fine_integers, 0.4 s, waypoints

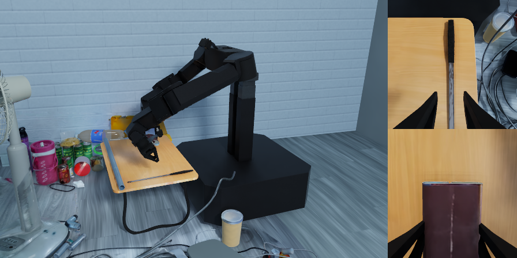R 451 -223 54, 0 35 -94, 100 0 0, 60. L 511 142 102, -57 -1 -82, -1 100 0, 34. Base. Camera 840 1598 790, -31 -88 -34, -94 34 0
45134,-22263,5424,-20316,-20280,-3655,6047,51104,14157,10249,168,-25352,63,3374,0,0,0

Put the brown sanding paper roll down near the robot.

42288,-19876,5300,-20279,-20295,-3696,5483,51107,14129,10135,258,-25288,-32,3488,-5,-1,3
